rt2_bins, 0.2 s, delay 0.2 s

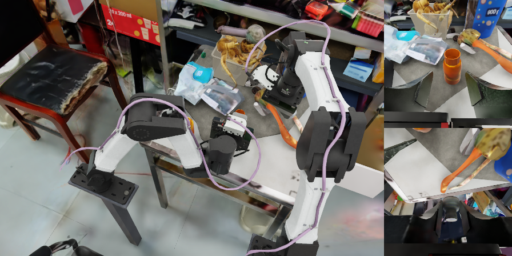R 385 -167 156, 15 10 -98, 98 -12 14, 37. L 328 -24 72, 100 6 -2, 6 -100 -5, 73. Camera -251 -122 854, 53 23 -81, 39 -92 0

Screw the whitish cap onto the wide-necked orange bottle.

0 128 128 128 128 128 128 253 131 128 125 128 128 128 42
